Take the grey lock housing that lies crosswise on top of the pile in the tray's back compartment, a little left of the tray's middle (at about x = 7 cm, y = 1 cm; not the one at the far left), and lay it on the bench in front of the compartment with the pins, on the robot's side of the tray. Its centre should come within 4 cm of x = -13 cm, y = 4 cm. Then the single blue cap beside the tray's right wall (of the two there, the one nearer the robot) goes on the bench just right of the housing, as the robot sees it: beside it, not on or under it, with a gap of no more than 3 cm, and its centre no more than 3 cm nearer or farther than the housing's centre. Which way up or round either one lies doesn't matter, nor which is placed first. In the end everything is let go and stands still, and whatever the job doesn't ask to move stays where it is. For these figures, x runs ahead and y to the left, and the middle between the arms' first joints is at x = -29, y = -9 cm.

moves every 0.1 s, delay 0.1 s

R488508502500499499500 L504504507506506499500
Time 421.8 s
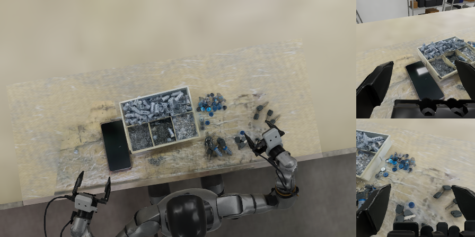C587 R564846259455559567585506552082e586843198 L431827222522527594597498478082e435842152

R476515505499499498500 L508509513512511499500
R466522505498496496494 L511514519515515499494
R464527503496493494494 L513518521514517501494
R467526502495490493492 L515518523513519502492
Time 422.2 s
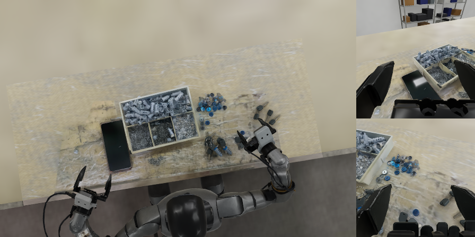C587 R557850261455559567585505553079e585847203 L433829226533511594594499467078e435849154

R469523503496488493495 L516519524512519504495
R474519503497487493492e503487500 L518519525510520505493
R477516503498486493495e505482497 L518520525509520507495
R480512503499486494493 L520520526507520510493
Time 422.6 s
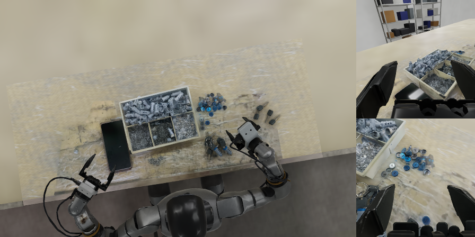C587 R547858262453567557577500564069e584846206 L438834234553499585584509447070e433856161

R480510504499486496495 L522520527506521512495
R484509504499487495492 L522520527502520515493
R486508504499487495494 L521520527500518516495
R487508503498487495492 L521519526497516518493
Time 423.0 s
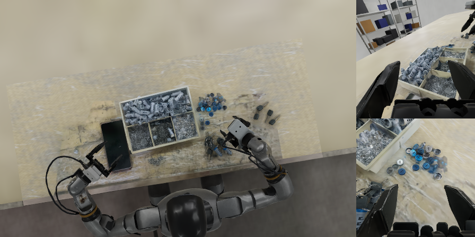C587 R541862263448571547565497576061e585841207 L445840243572502570568523430062e429857173

R488508503498487495495 L521518524496515519495
R490508502498487495493 L520516522494513520493
R491509502498487495495 L518516521493512521495
R492507502498487495492 L517514519492510521493
